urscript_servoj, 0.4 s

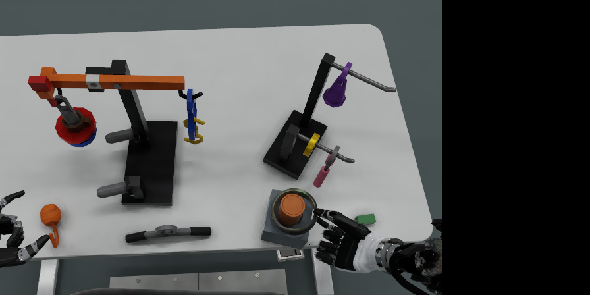R joints -78 -113 110 115 58 3 0, 305 -246 111, 89 42 -17, -10 -20 -98, 23, tips -67 115 186, -76 164 204, -73 119 151, -92 124 140, -112 128 130. L joints 29 37 -71 -98 56 13 -27, 320 275 161, 48 -85 20, 87 49 -2, 91, tips 46 89 183, 46 210 187, 53 127 144, 74 131 135, 95 135 126. Camera 82 -48 894, 44 -3 -90, -7 -100 0
servoj([-1.3554, -1.9694, 1.9171, 2.0127, 1.0179, 0.0461, 0.0046]) # right
rq_move(191) # right
set_thumb([-0.067, 0.115, 0.186]) # right
set_index([-0.076, 0.164, 0.204]) # right
set_middle([-0.073, 0.119, 0.151]) # right
set_ring([-0.092, 0.124, 0.140]) # right
set_little([-0.112, 0.128, 0.130]) # right
servoj([0.5073, 0.6377, -1.2312, -1.7158, 0.9808, 0.2266, -0.4673]) # left
rq_move(0) # left
set_thumb([0.046, 0.089, 0.183]) # left
set_index([0.046, 0.210, 0.187]) # left
set_middle([0.053, 0.127, 0.144]) # left
set_ring([0.074, 0.131, 0.135]) # left
set_little([0.095, 0.135, 0.126]) # left

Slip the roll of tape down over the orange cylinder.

servoj([-1.3896, -1.9890, 1.9297, 2.0008, 1.0192, 0.0632, 0.0279]) # right
rq_move(129) # right
set_thumb([-0.068, 0.111, 0.187]) # right
set_index([-0.075, 0.172, 0.204]) # right
